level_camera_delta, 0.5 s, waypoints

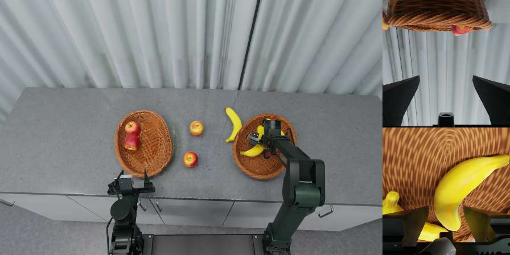R 308 931 517, 7 87 49, -93 -12 34, 58. L -237 831 338, -4 11 99, -100 1 -4, 84. Camera 976, -2 84 55, 100 2 0

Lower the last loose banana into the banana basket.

R427441563488471469501
